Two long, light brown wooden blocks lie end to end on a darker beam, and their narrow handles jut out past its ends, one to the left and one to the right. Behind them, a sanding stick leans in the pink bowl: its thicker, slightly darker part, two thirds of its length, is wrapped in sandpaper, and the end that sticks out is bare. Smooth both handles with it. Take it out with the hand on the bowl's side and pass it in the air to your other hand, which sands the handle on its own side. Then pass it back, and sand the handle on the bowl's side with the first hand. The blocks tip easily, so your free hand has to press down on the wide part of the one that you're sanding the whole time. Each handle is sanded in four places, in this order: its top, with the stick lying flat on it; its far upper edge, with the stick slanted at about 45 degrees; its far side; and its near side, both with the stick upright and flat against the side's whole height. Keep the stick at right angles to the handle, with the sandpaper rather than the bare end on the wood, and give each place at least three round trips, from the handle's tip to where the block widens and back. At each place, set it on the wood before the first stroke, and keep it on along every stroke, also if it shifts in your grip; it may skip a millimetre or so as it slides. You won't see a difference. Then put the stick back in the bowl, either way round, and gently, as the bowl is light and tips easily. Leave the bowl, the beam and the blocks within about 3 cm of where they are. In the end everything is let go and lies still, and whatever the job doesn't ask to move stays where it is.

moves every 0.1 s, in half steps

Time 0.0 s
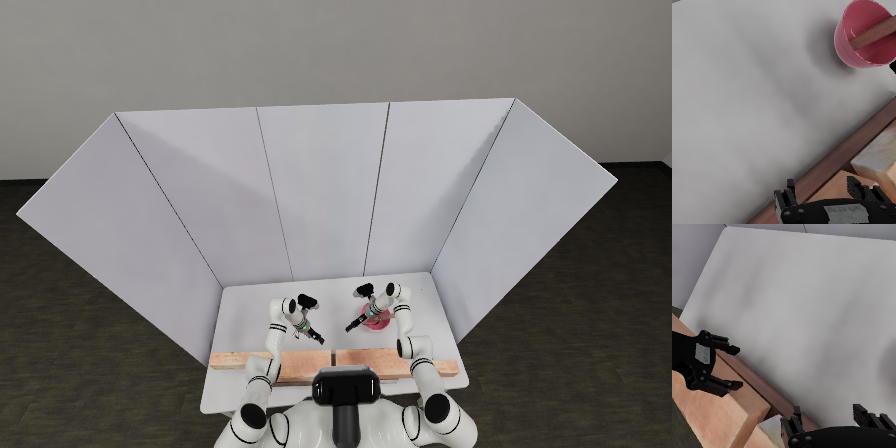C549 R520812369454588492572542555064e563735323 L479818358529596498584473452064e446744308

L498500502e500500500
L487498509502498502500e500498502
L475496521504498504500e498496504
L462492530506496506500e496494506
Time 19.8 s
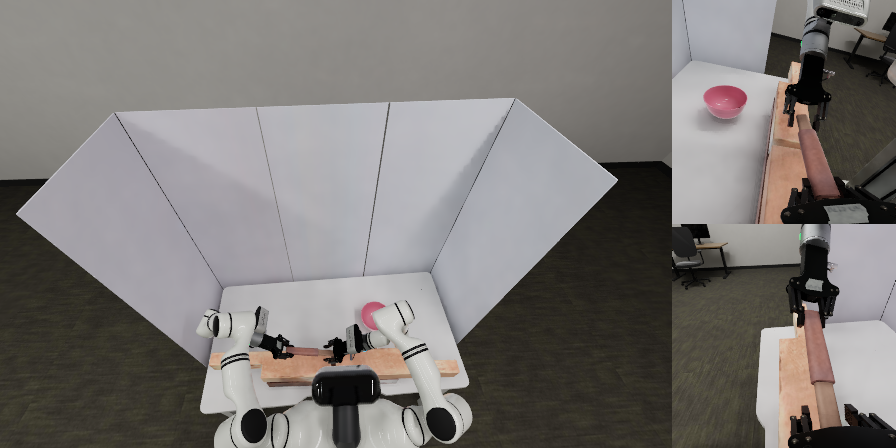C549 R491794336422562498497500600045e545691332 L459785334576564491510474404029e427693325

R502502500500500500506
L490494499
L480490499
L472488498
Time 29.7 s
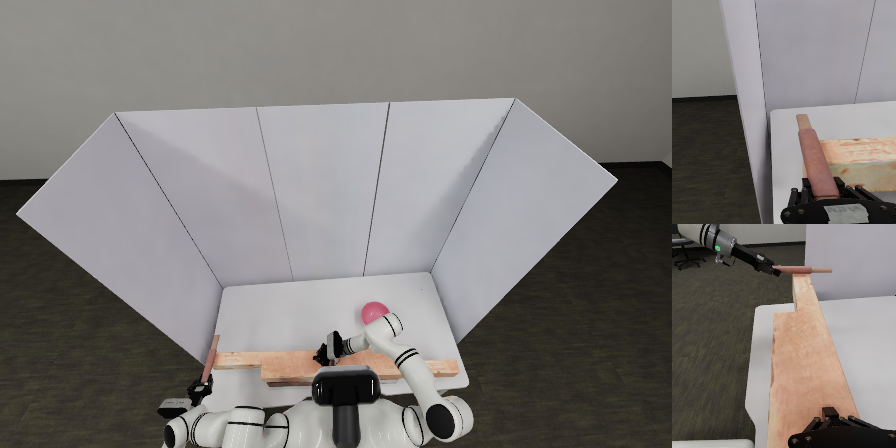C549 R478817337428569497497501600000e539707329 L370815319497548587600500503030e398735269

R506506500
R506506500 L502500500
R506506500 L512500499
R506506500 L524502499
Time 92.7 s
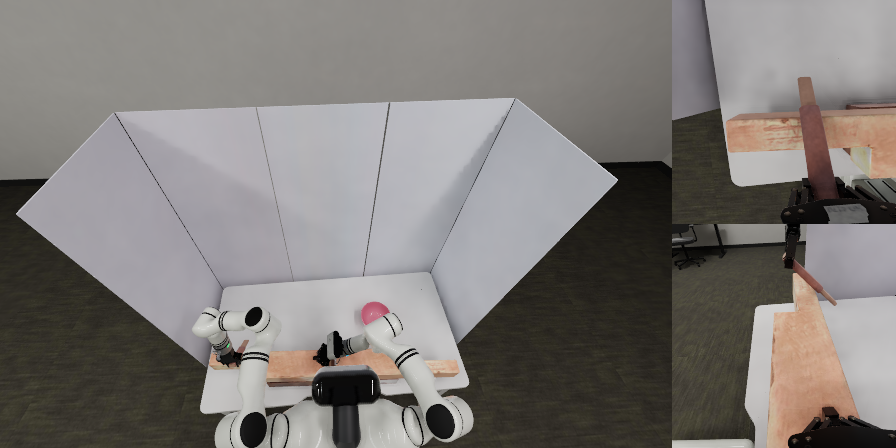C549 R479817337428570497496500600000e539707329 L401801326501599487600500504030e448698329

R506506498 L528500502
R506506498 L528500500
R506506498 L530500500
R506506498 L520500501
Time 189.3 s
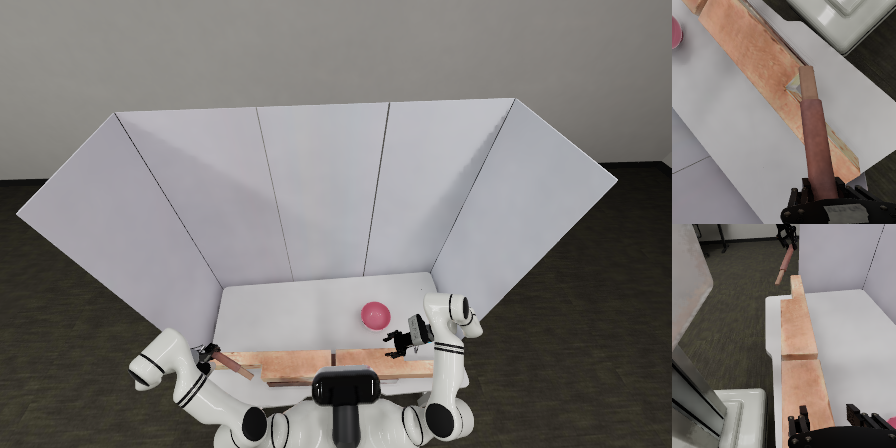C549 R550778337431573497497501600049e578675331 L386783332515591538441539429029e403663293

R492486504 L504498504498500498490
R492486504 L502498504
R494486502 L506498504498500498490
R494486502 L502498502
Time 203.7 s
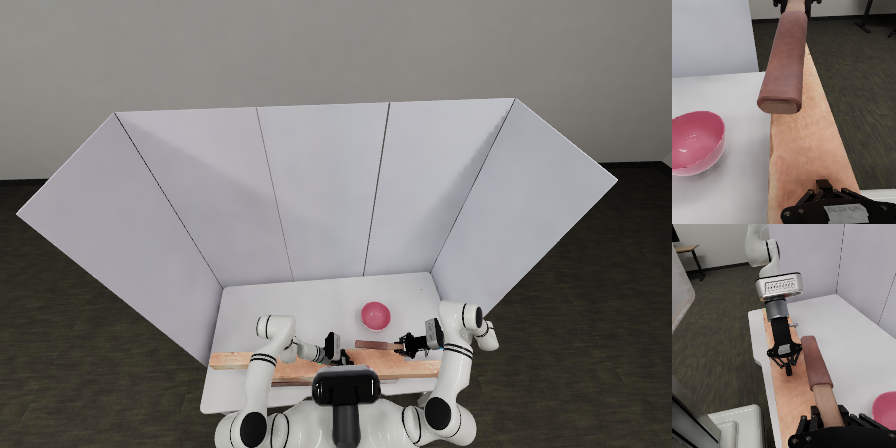C549 R560783338424565506513506599024e591687330 L520817333571570503504500400000e454705328

R526540495493536516490e553564481 L496506500
R534544492493542516490e558570471 L496504500
R547548491493546514490e560572463 L496504498
R557548489495548514490e561572451 L494506498
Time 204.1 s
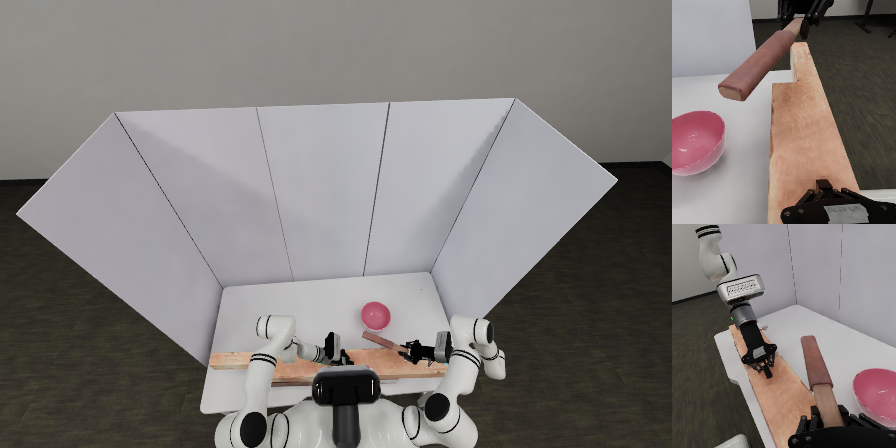C549 R567792339422555530544512589024e604702323 L520817333571570503504500400000e454705328

R571548484497552510490e561572441 L494506500
R584548475496554506490e558566431 L496504500
R592546467498554506490e552562423 L496504498
R602542458500556502490e549558415 L494506498
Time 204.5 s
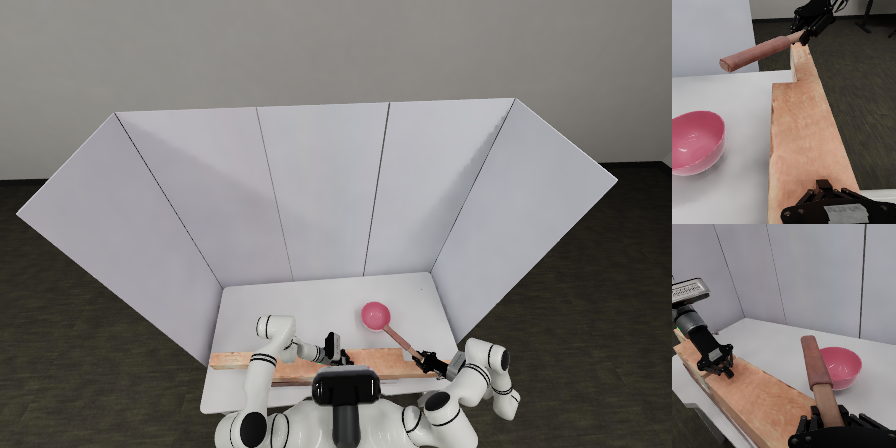C549 R582799336434551555570515570024e614714312 L520817333571570503504500400000e454705328

R607540444498556498490e543548410 L496504500
R610534436498554494490e535538410 L496504500
R610528428498550492490e529532409 L496504498
R607522420499546490490e521526411 L496504498
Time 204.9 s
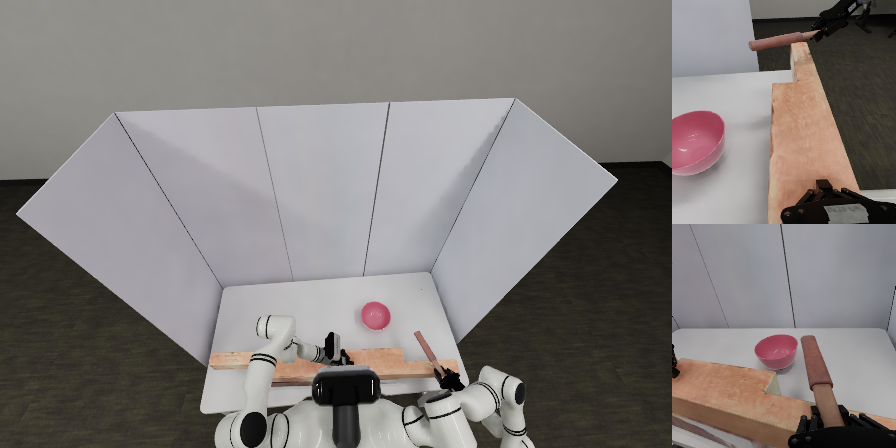C549 R604805325461552576591512538024e622722293 L520817333571570503504500400000e454705328

R599516417499542488490e515518417 L496504500
R587510419497538488490e510512424 L496504500
R574504426497532488490e505508436 L496504498
R560500437499526490490e503506446 L496504498
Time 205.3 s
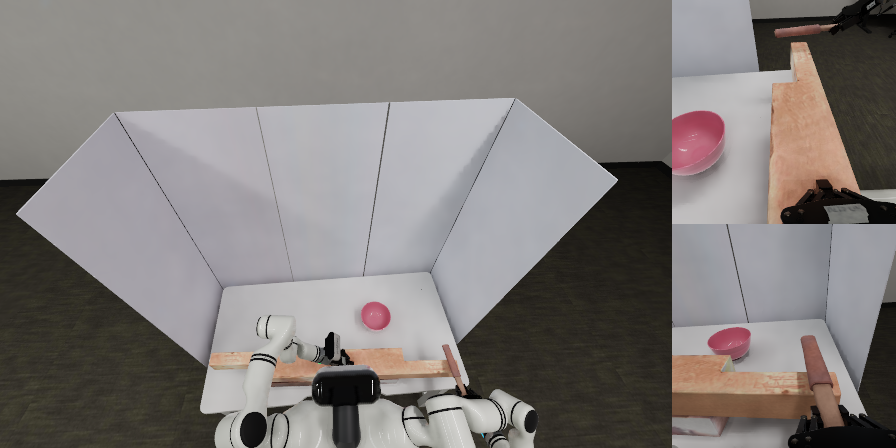C549 R624807309490555583599503510024e624725278 L520817333571570503504500400000e454705328

R541500452498518492490e500504460 L496504500
R524502469498512496490e499502476 L496504500
R509500488e499502490 L496504498
R500500496 L496504498
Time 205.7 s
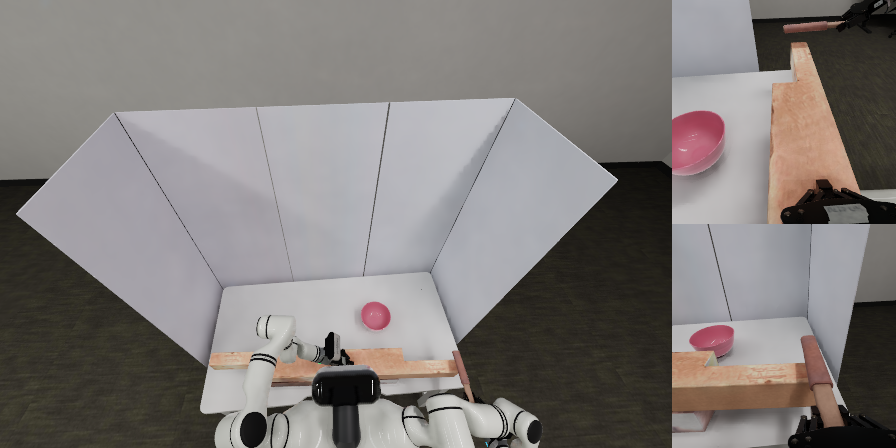C549 R629807304497556583600500503024e625725273 L520817333571570503504500400000e454705328

L496504500
L496504500
L496504498
L494504498
L496504500
L496504500
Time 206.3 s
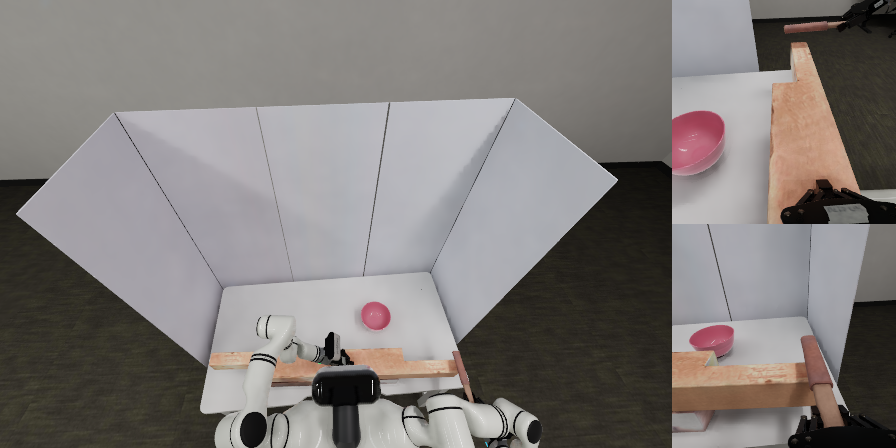C549 R629807303497556583600500503024e624725273 L520817333571570503504500400000e454705328

L494504498
L494504498
L496504500
L496504500
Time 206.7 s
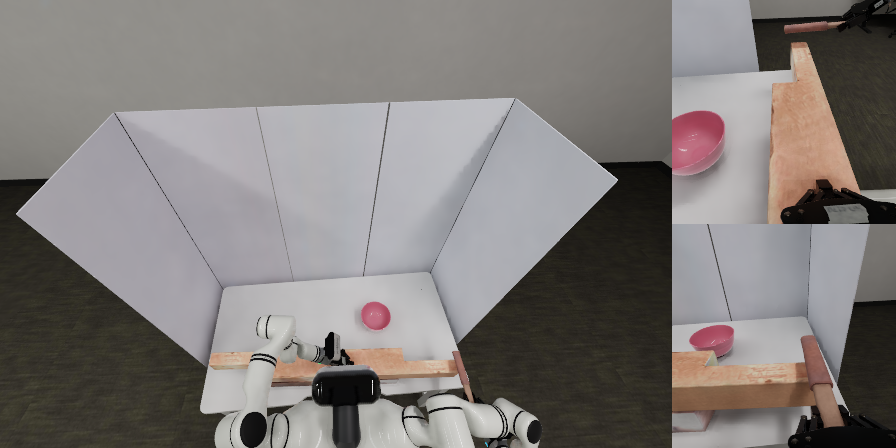C549 R629807303497556583600500503024e624725273 L520817333571570503504500400000e454705328

L496504498
L496504498
R500510500 L496504500
R500520500 L496504500
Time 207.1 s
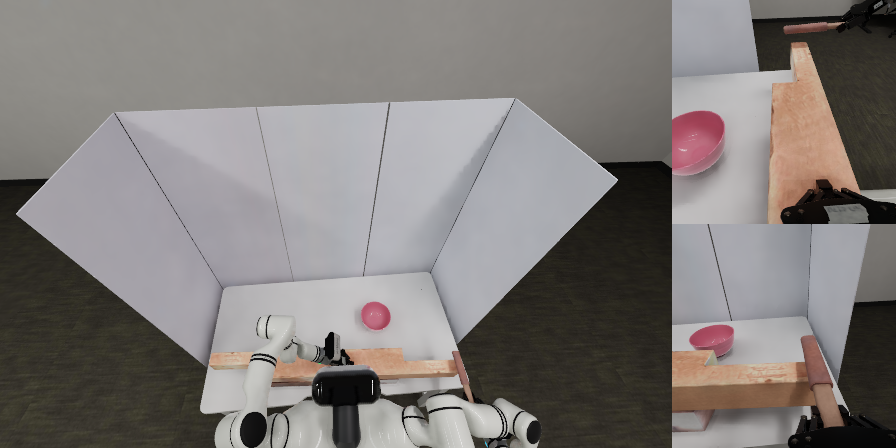C549 R629808304497556583600500503024e624726273 L520817333571570503504500400000e454705328

R500526498 L496504498
R498526498 L496504498
R498526498 L496504500
R498526498 L496504500
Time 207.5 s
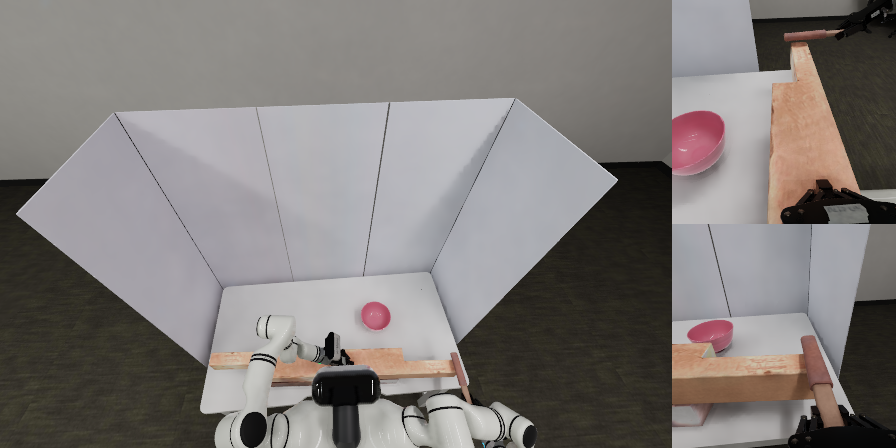C549 R629813304497556583600500503024e622730271 L520817333571570503504500400000e454705328

R500520498 L496504498
R500512498 L496504498
R500506498 L496504500
R500504498 L496504500
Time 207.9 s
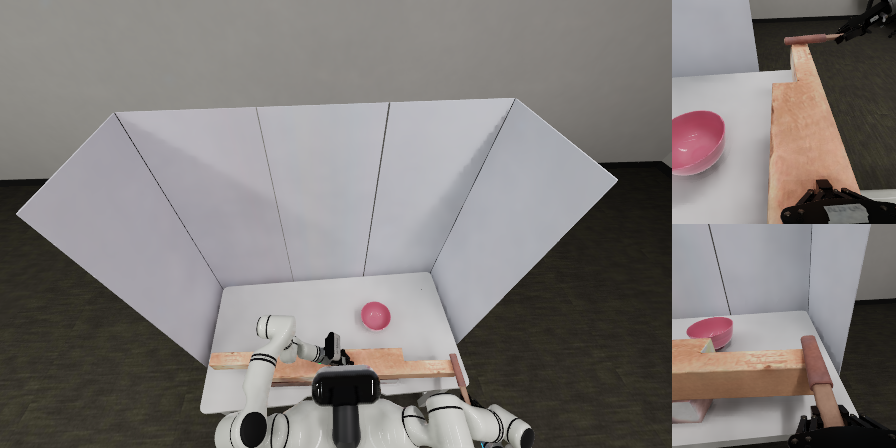C549 R628815303497556583600500503024e621731270 L520817333571570503504500400000e454705328

L496504498
R502500500 L496504498
R490500499 L496504500
R478500499498500500490 L496504500
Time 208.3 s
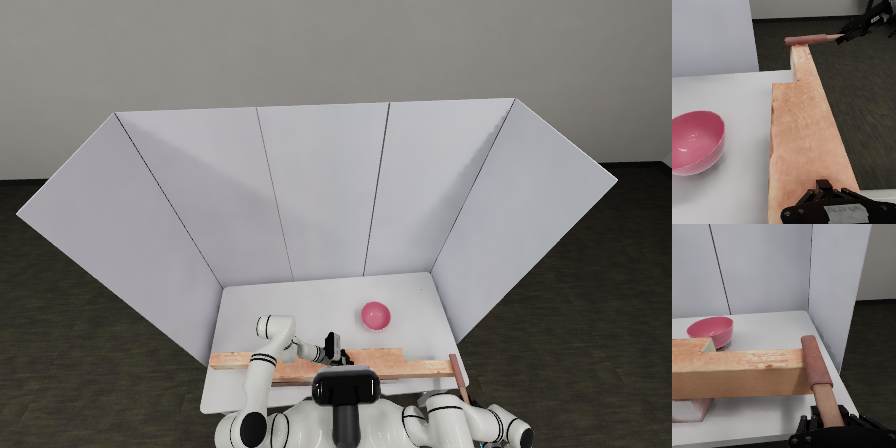C549 R627815303498556583600500503024e621731270 L520817333571570503504500400000e454705328

R472500500 L496504498
R470500500 L496504498
R470500500498498500490 L496504500
R468500502 L496504500
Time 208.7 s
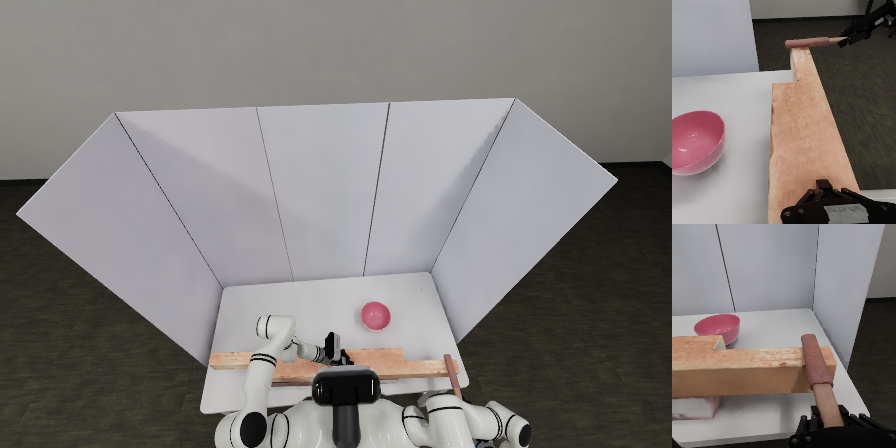C549 R621815303498557582600499503024e621732272 L520817333571570503504500400000e454705328

R470500502 L496504498
R478500501 L496504498
R476500501498500502490 L496504500
R472500500 L496504500
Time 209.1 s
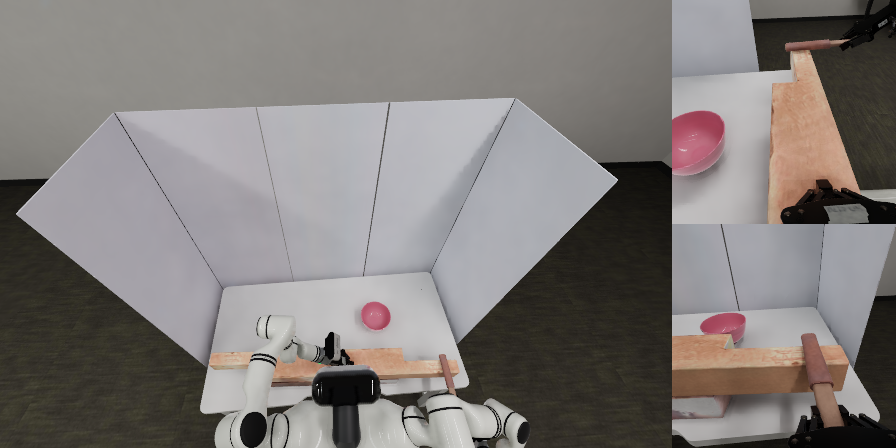C549 R616815302498558581600500503024e621732273 L520817333571570503504500400000e454705328

R470500502 L496504498
R468500500 L496504498
R468500500 L496504500
R470500502 L496504500
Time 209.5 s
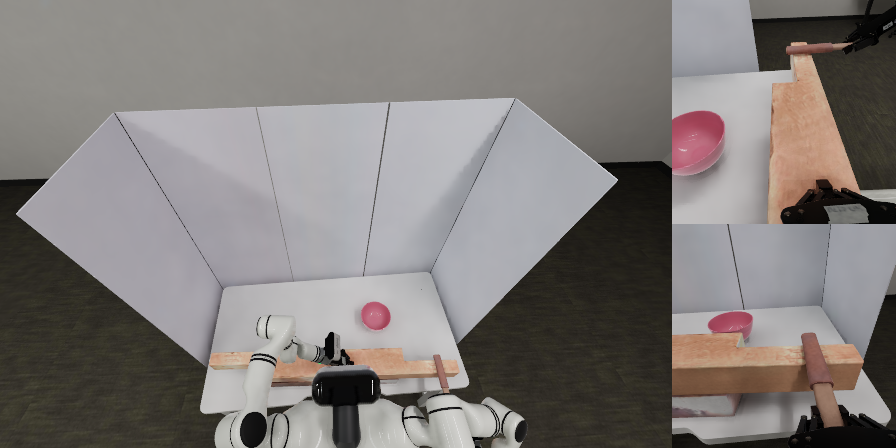C549 R611816302497559581600500504024e620733274 L520817333571570503504500400000e454705328

R470500502 L496504498
R470500502 L494504498
R480500503 L496504500
R478498503 L496504500
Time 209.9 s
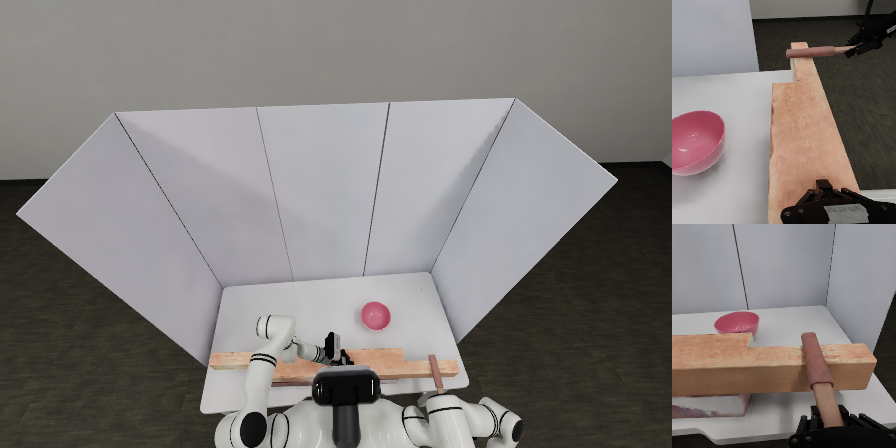C549 R605816302497559581600500504024e618735275 L520817333571570503504500400000e454705328

R474498501 L496504498
R470500500 L494504500
R470500502498500502490 L494504500
R470500502 L496504500
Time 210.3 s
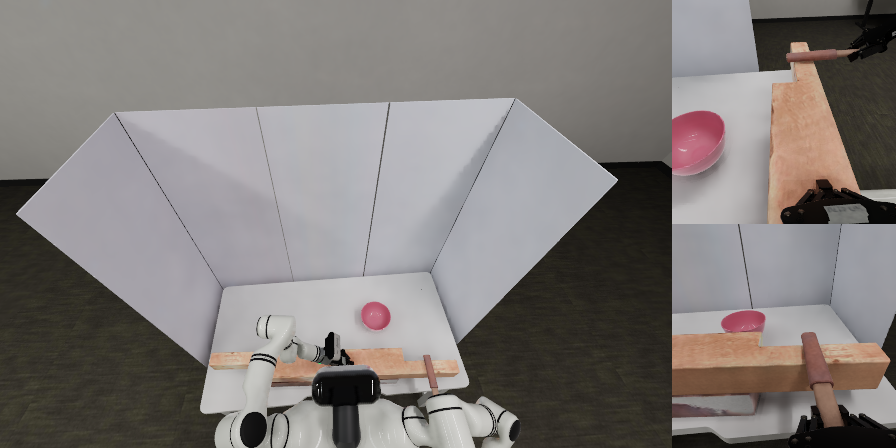C549 R600816302497559581600500504024e617737275 L520817333571570503504500400000e454705328

R470500502 L496504500
R468500500 L496504498
R468500500 L494504498
R480500501e501500490 L494504500
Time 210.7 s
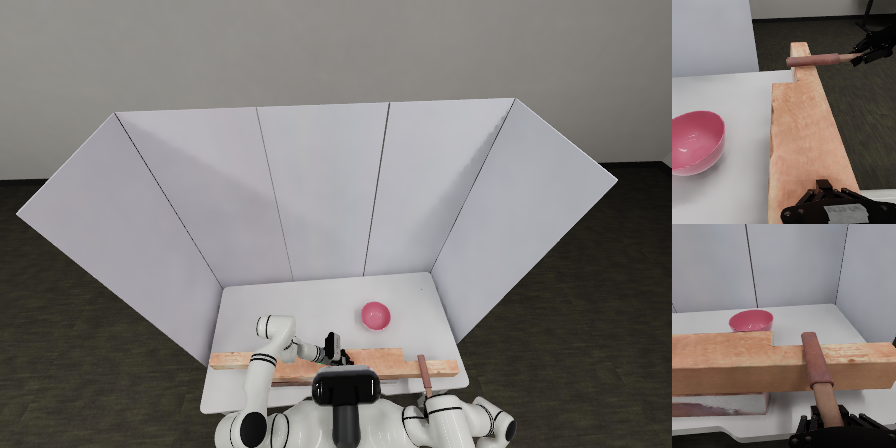C549 R593816302497559581600500504024e615739275 L520817333571570503504500400000e454705328

R480500501e501500488 L496504500
R478500495 L496504500
R470500498 L494504500
R468498500 L494504498
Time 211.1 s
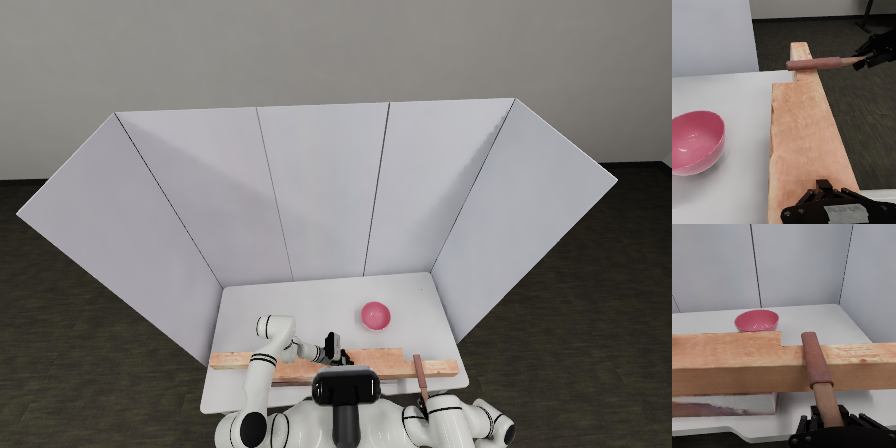C549 R588816302497559580600500504024e615740274 L520817333571570503504500400000e454705328

R470500498 L496504498
R470500498 L496504500
R470500498 L496504500
R470500498e495506486 L494504500
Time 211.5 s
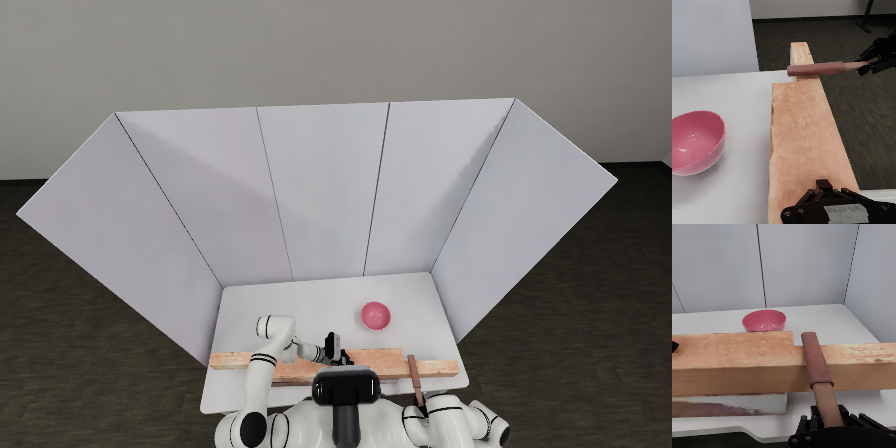C549 R583816302497559580600500504024e612742273 L520817333571570503504500400000e454705328

R480500499e501500486 L494504500
R502500496498502500490 L496504500
R522500499 L496504500
R532500502498500500490 L494504500
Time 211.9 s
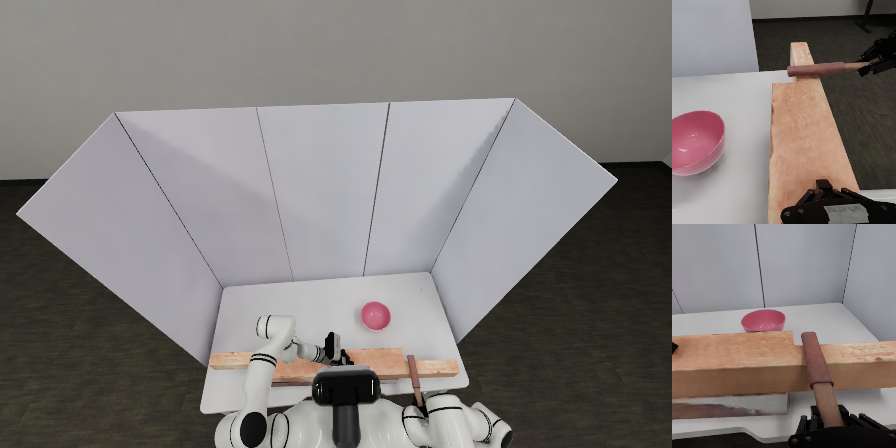C549 R583816301497560580600501503024e613741271 L520817333571570503504500400000e454705328

R534500502 L494504498
R532500504 L496504500
R530500502 L496504500
R530500502 L494504500
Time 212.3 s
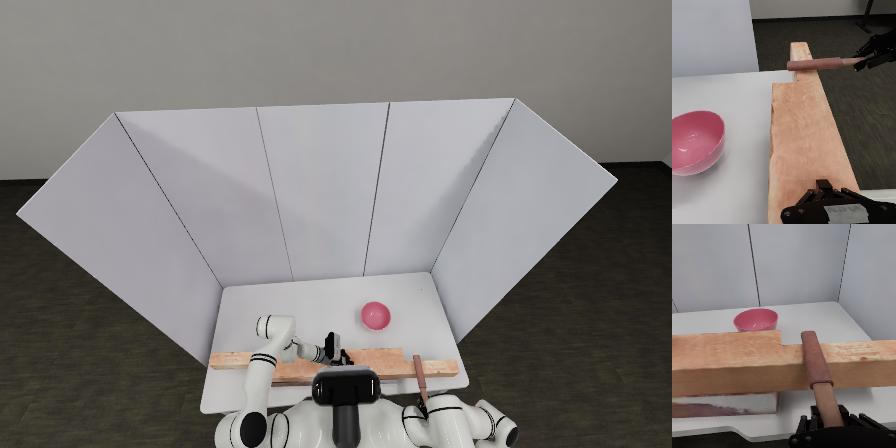C549 R589816302497560580600501503024e616738273 L520817333571570503504500400000e454705328

R524498503 L494504500
R524498503498498498490 L496504500
R528500504 L496504500
R532500502 L494504500
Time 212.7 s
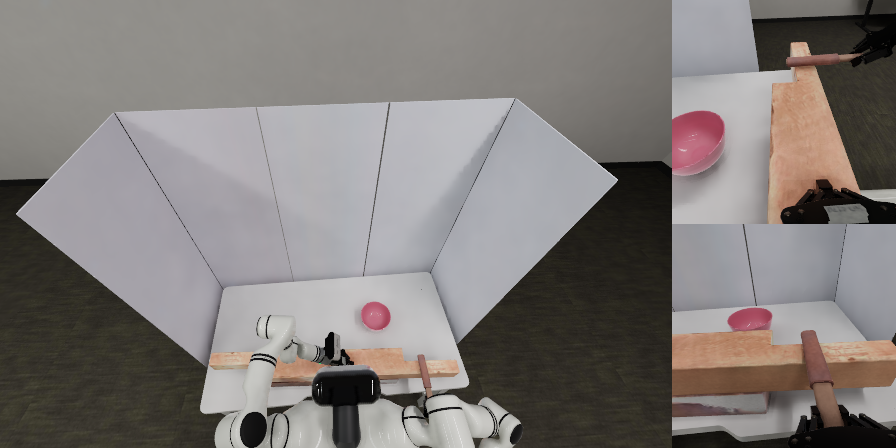C549 R594816302497561579600501503024e618736274 L520817333571570503504500400000e454705328

R532500502 L494504498
R532498502 L496504500
R532498502 L496504500
R530500504 L494504500
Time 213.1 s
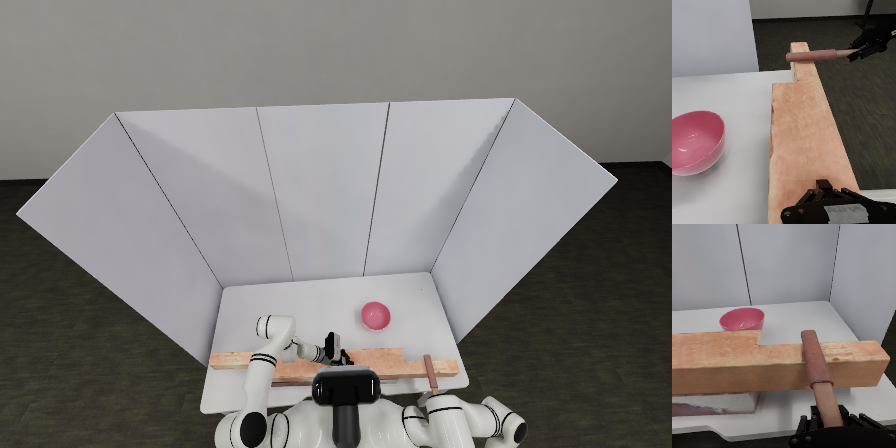C549 R601816302498561579600500503024e620733274 L520817333571570503504500400000e454705328

R530500504 L494504500
R520498503 L496504500
R520498501498500500490 L496504500
R526500501 L494504500
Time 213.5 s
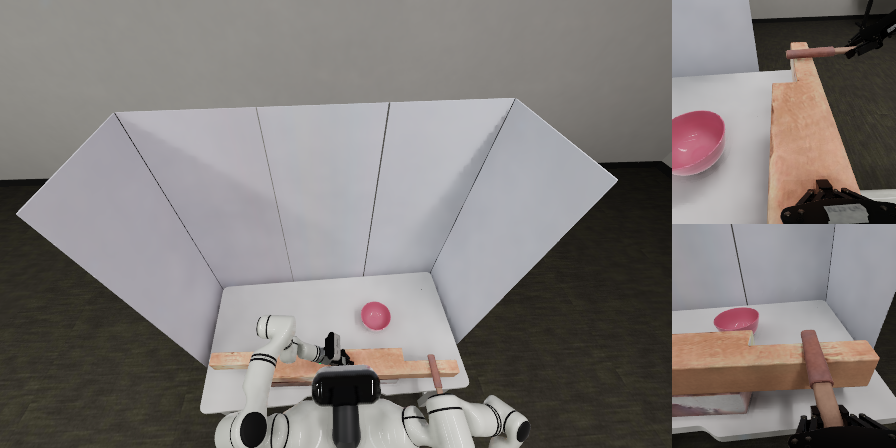C549 R605816302497562579600501502024e621731275 L520817333571570503504500400000e454705328

R532500504 L494504498
R532500504 L496504500
R530498502 L496504500
R530498502 L494504500
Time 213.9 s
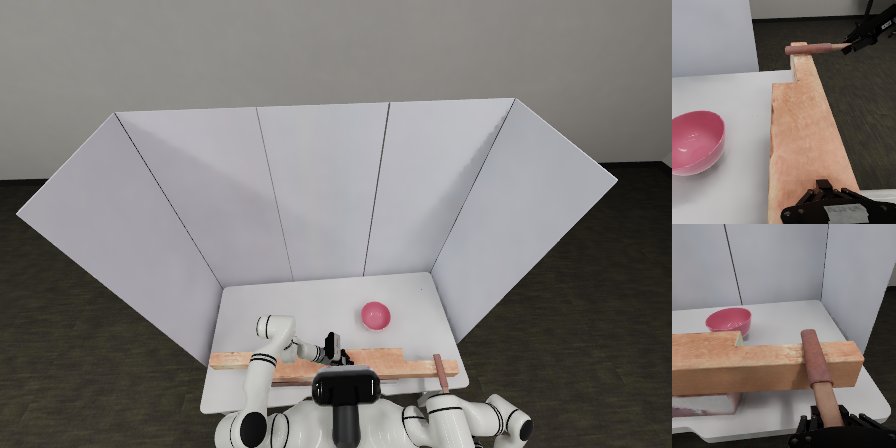C549 R611816302498562579600501502024e622730275 L520817333571570503504500400000e454705328

R530500502498498498490 L494504500
R532500500 L496504500
R522498501 L496504500
R522500501 L496504500
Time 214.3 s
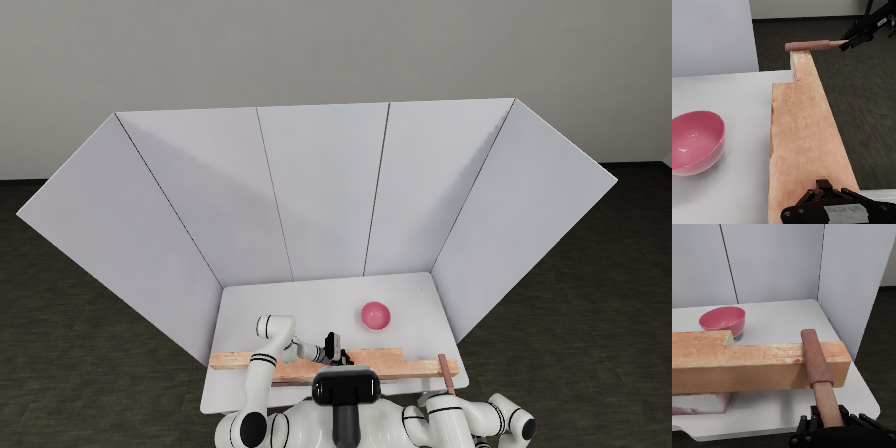C549 R616816303498562578600500503024e623728275 L520817333571570503504500400000e454705328

R526500501 L496504500
R530498500 L496504498
R530500500 L496504498
R532500500 L496504500
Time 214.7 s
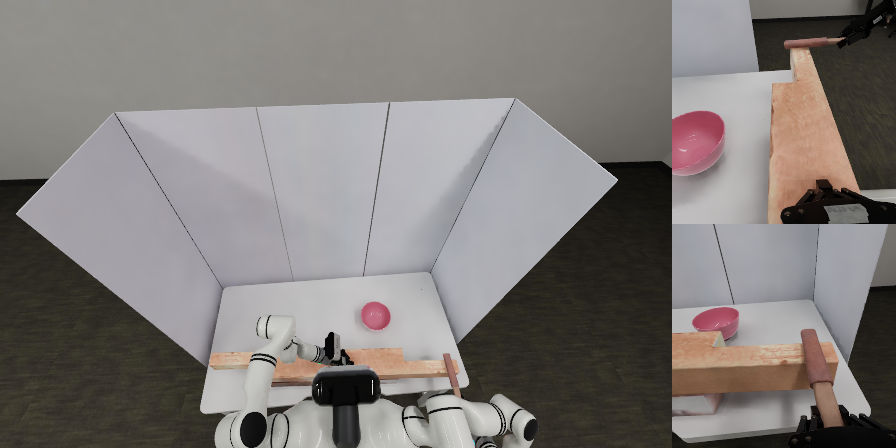C549 R622816303497562578600501503024e624727275 L520817333571570503504500400000e454705328

R532500500 L496504500
R530500500498498498490 L496504500
R530500498 L496504500
R522500499 L496504500
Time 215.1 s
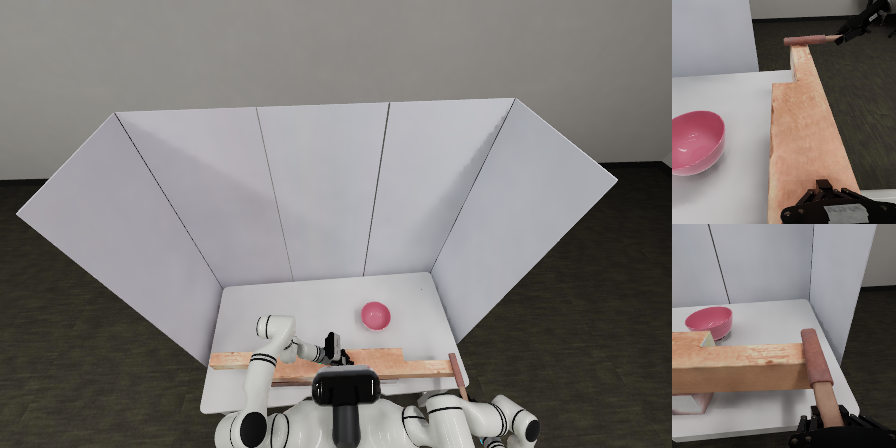C549 R628816303497563578600500503024e624726274 L520817333571570503504500400000e454705328

R496498498498500500490 L496504498
R478498497 L496504498
R484498499 L496504500
R482498501498500500490 L496504500
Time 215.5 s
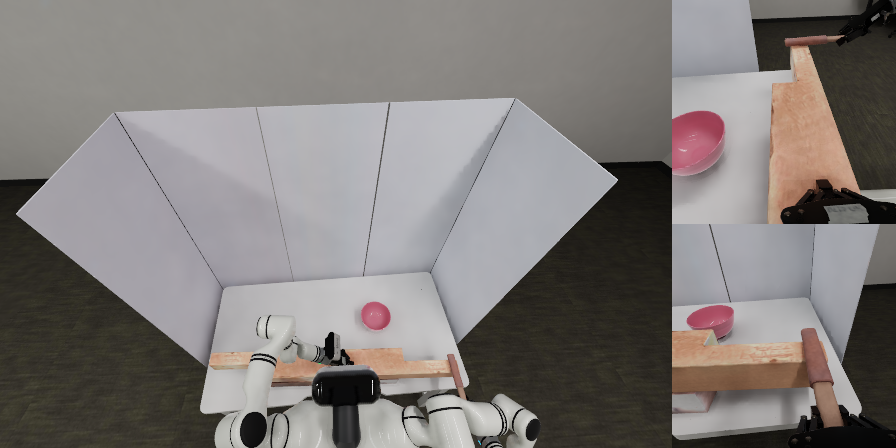C549 R625816303498564577600500503024e624725275 L520817333571570503504500400000e454705328

R474498501 L496504500
R472500502 L496504500
R472500502 L496504498
R470500502 L496504498
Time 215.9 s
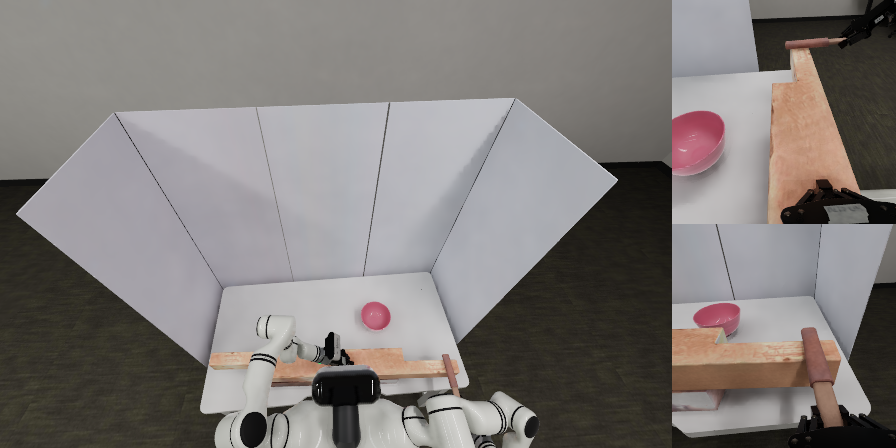C549 R619816302498564576600500503024e624726276 L520817333571570503504500400000e454705328

R470500502 L496504500
R470500502 L496504500
R476500503498500502490 L496504500
R476500501 L496504500
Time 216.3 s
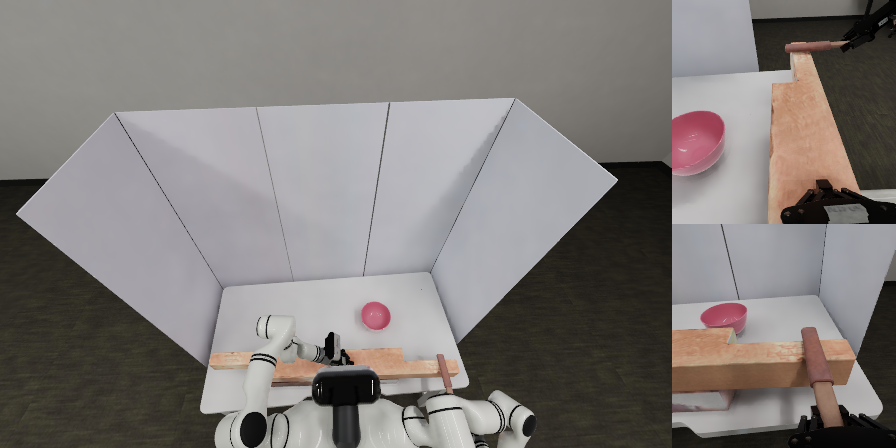C549 R614816302498565576600500503024e624727277 L520817333571570503504500400000e454705328

R476498501 L496504500
R472500500 L496504498
R470500502 L496504498
R468500502 L496504500
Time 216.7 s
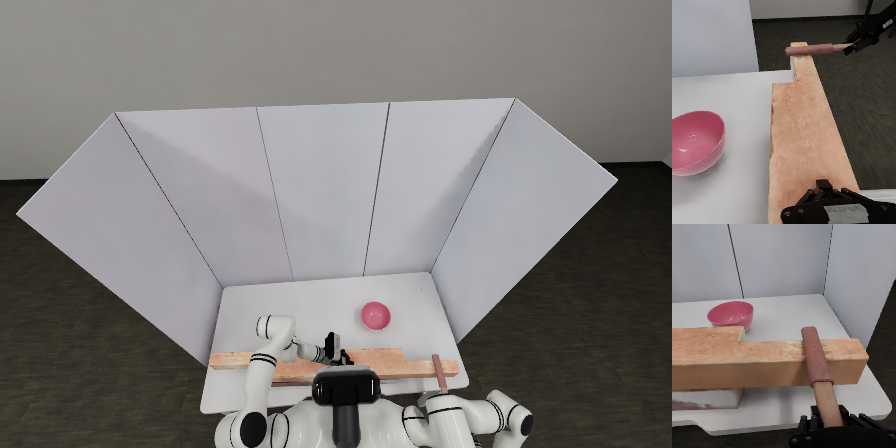C549 R608816302497565576600500503024e623728277 L520817333571570503504500400000e454705328

R470500500 L496504500
R470500500 L496504500
R476500501 L496504500
R476500501 L496504500
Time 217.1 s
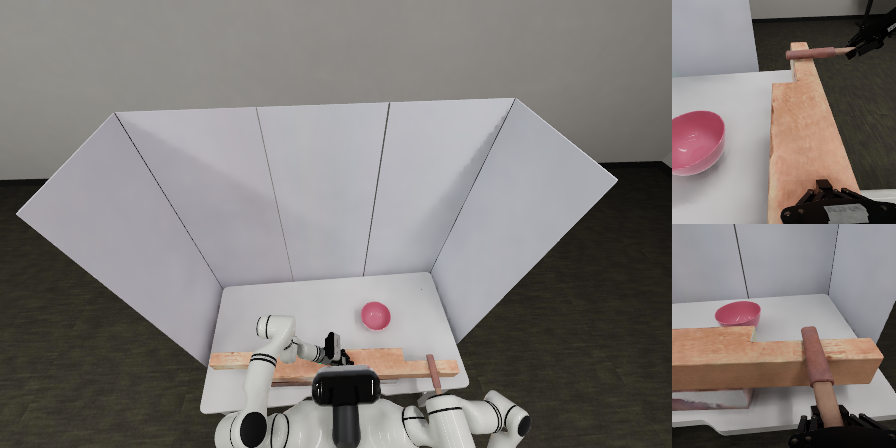C549 R603816302497565576600500504024e622730277 L520817333571570503504500400000e454705328

R474500501 L496504500
R470500500 L496504498
R470500500498500500490 L496504498
R470500498 L496504500
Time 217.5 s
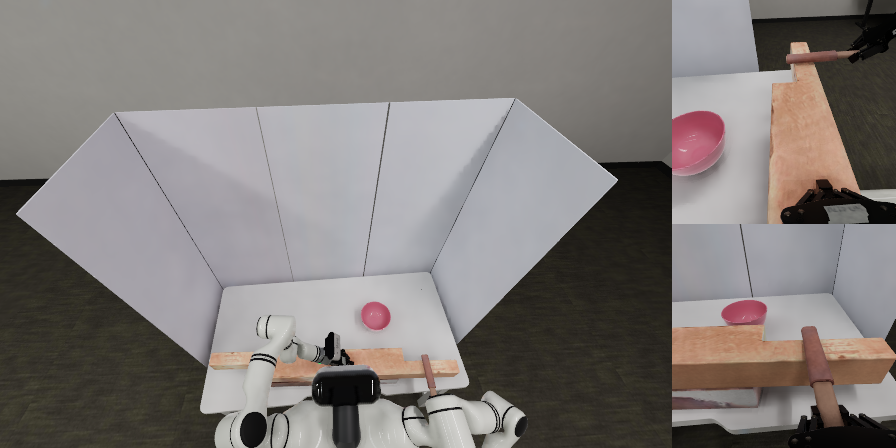C549 R597816302498566575600499504024e620732277 L520817333571570503504500400000e454705328

R468500500 L496504500
R470500500 L496504500
R476500499 L496504500
R480500499 L496504500
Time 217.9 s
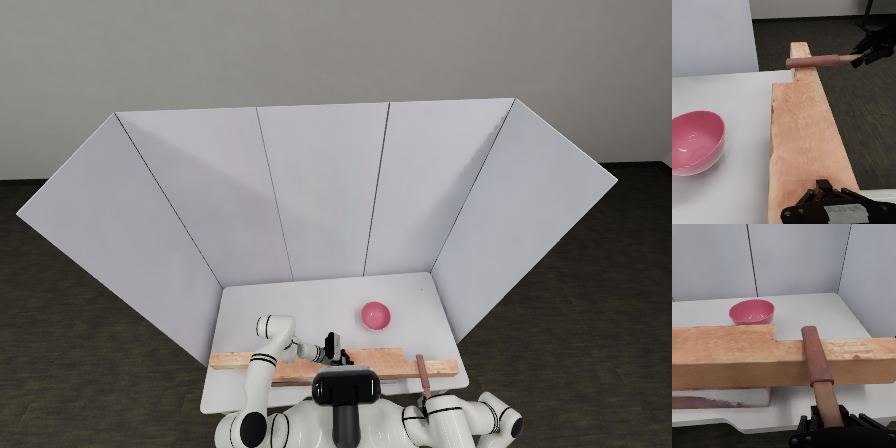C549 R592816302497566575600500504024e619734277 L520817333571570503504500400000e454705328

R480500499 L496504498
R480500499 L496504498
R482500499 L496504500
R484500499 L496504500
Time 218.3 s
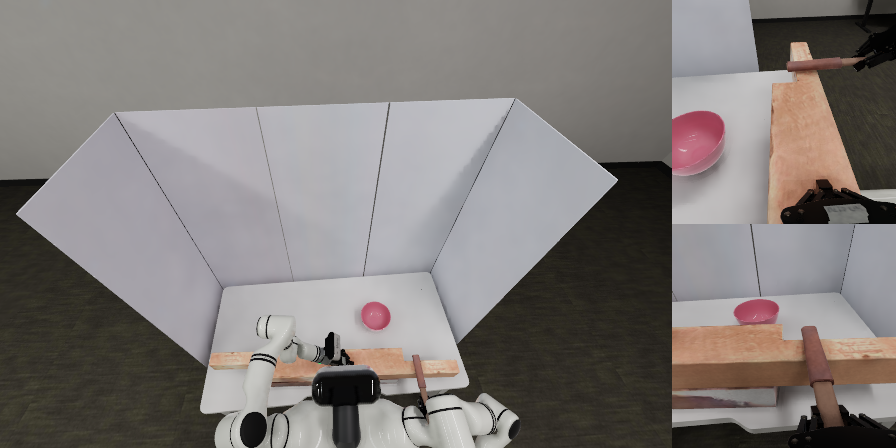C549 R588816302497566575600500504024e618736276 L520817333571570503504500400000e454705328

R484498501 L496504500
R486498501 L496504500
R488500499 L494504498
R490500499 L494504498
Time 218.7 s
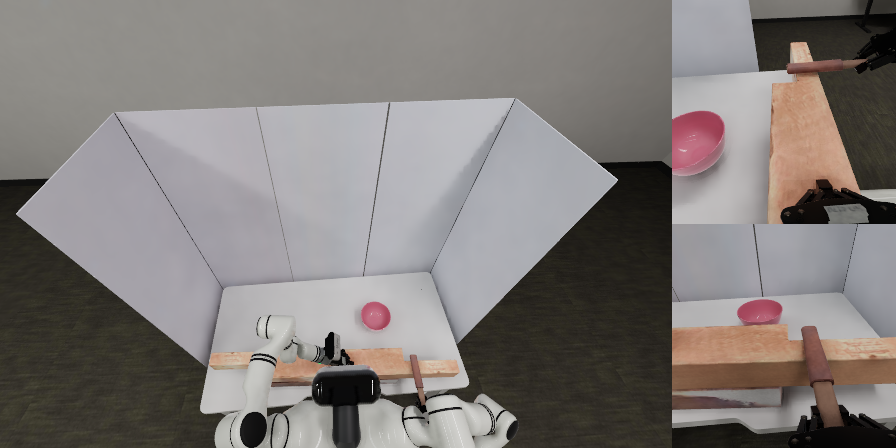C549 R585816302497566575600500504024e617738276 L520817333571570503504500400000e454705328

R490500499 L496504500
R492500500 L496504500
R492500500 L496504500
R494500500 L496504500
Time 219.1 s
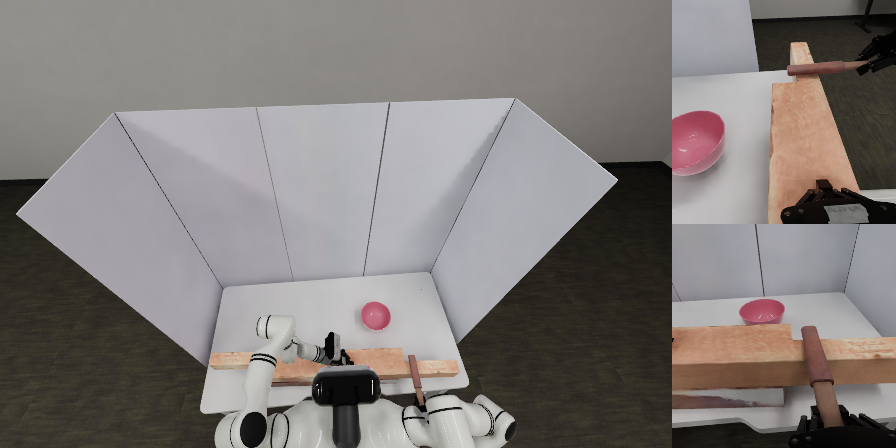C549 R584816301497566575600500504024e616738276 L520817333571570503504500400000e454705328

R494500502 L494504500
R494500502 L496504498
R492498500 L496504500
R492498500498500500490 L496504500
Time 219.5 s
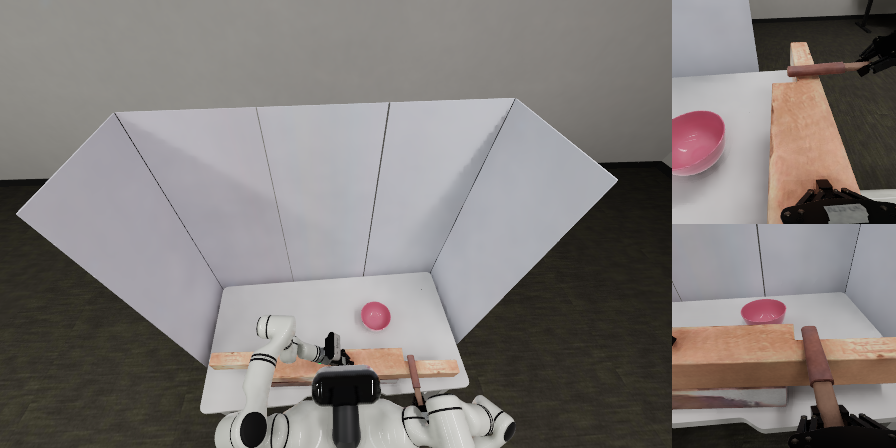C549 R582816301497566575600500504024e615739275 L520817333571570503504500400000e454705328

R492500500 L496504500
R494500502 L494504500
R492500502 L494504500
R492500502 L496504500
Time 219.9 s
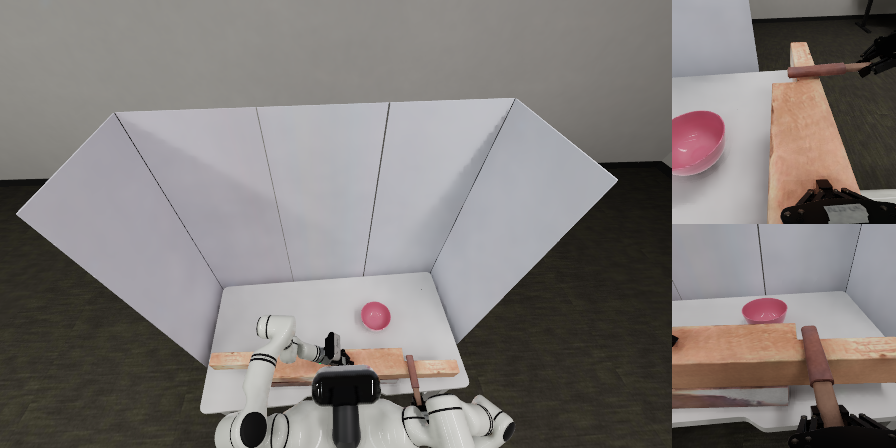C549 R581816301498567575600499504024e615739276 L520817333571570503504500400000e454705328

R494500502 L496504500
L496504500
L496504500
L494504500
L494504498
L496504500
L496504500
L496504500
L494504500
L494504500
L496504500
L496504500
L494504500
L496504500
R510500499 L496504500
R524500499 L494504500
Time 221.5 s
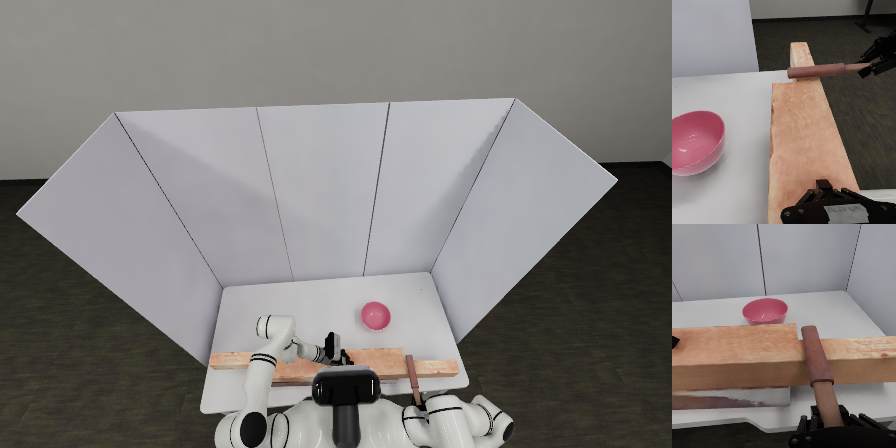C549 R582816301497567575600501503024e615739276 L520817333571570503504500400000e454705328

R532500500 L496504500
R534500502498500498490 L496504500
R532500502 L494504500
R534500502 L496504500
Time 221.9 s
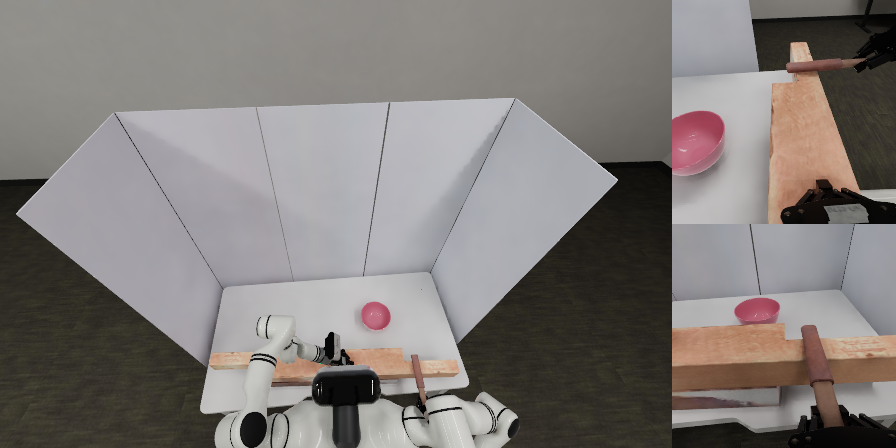C549 R588816302498567574600501503024e618736277 L520817333571570503504500400000e454705328

R534500500 L496504500
R526500499 L494504500
R526500501 L494504500
R528500502498500500490 L496504500
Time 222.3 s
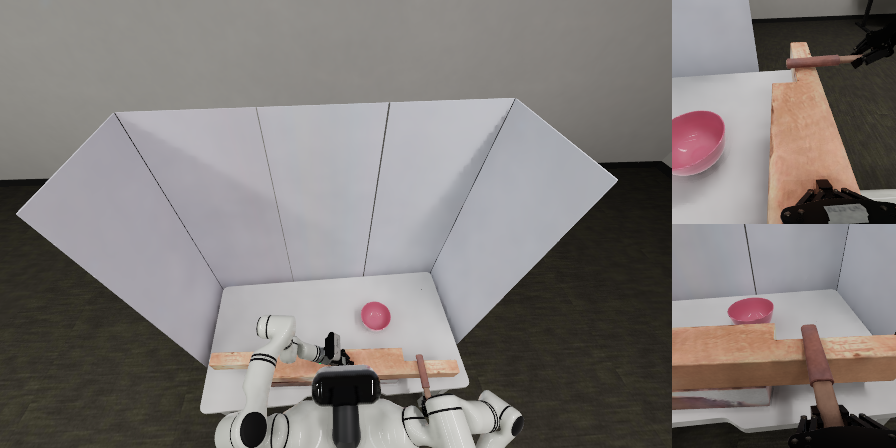C549 R593816302498567574600501503024e620733278 L520817333571570503504500400000e454705328

R534498500 L496504500
R534498500 L496504500
R534500502 L494504500
R534500502 L496504500
